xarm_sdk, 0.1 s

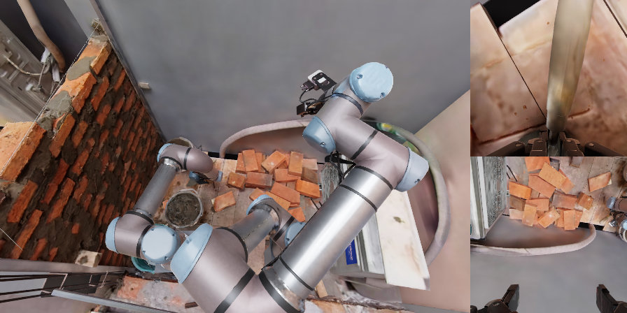R 372 -292 1044, 50 -1 -87, -1 100 -1, 88. L 637 242 28, 6 8 -100, -64 -76 -10, 13. Camera -108 -19 1615, 49 0 -87, -2 -100 -1
right.set_servo_cartesian([372.1, -292.5, 1043.8, -179.1, 29.8, -179.0])
right.set_gripper_position(850)
left.set_servo_cartesian([636.8, 242.3, 27.7, -174.3, 0.4, -40.0])
left.set_gripper_position(129)

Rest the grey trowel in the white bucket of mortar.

left.set_servo_cartesian([620.7, 239.0, 45.5, -174.3, 0.3, -40.1])
left.set_gripper_position(1)
